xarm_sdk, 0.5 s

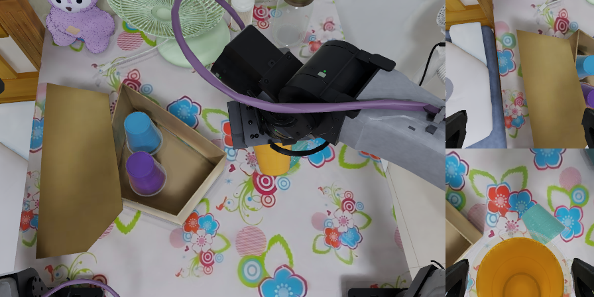R 271 -70 207, 42 1 -91, 13 -99 5, 80. L 269 352 308, 45 0 -89, 1 -100 1, 90. Camera 2 6 712, 40 0 -92, 0 -100 0
right.set_servo_cartesian([270.8, -70.3, 206.7, 176.7, -24.4, 8.9])
right.set_gripper_position(762)
left.set_servo_cartesian([269.3, 351.6, 307.6, 179.5, -26.7, 0.7])
left.set_gripper_position(850)

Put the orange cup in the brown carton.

right.set_servo_cartesian([280.7, 63.8, 224.5, 179.6, -60.0, 0.6])
right.set_gripper_position(747)
left.set_servo_cartesian([269.3, 351.6, 307.7, 179.5, -26.7, 0.7])
